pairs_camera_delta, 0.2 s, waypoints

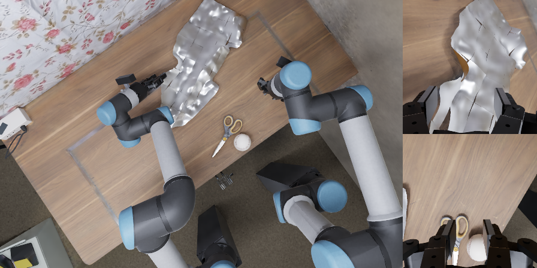R 243 -140 1139, -2 6 100, 88 47 -1, 28. L -174 -232 1323, 57 -57 59, 72 1 -69, 55. Camera 1429, 0 -6 -100

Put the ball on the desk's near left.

R: position x=+6 y=+8 z=-12 rotation rx=+0.0 ry=+0.9 rz=-0.5 grip=+1 | L: position x=+0 y=+0 z=+0 grip=+1
